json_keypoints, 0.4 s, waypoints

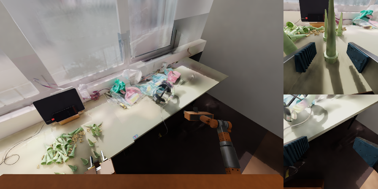R 605 -389 98, 75 0 -67, -1 -100 -1, 88. L 306 289 32, 86 46 -20, 47 -88 1, 60. Base. Camera 59 -1 841, 71 0 -71, 0 -100 0
{"right": {"points": [515.3, -388.8, 178.4, 605.5, -335.1, 99.0, 604.0, -443.1, 97.7]}, "left": {"points": [202.7, 234.0, 56.0, 325.2, 254.4, 32.6, 287.6, 324.6, 31.9]}, "base": [0.0, 0.0, 0.000]}

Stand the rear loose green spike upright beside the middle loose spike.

{"right": {"points": [515.4, -388.9, 178.7, 605.5, -335.1, 99.2, 604.0, -443.1, 97.9]}, "left": {"points": [193.0, 233.3, 148.6, 308.8, 249.6, 100.1, 270.9, 320.5, 100.2]}}
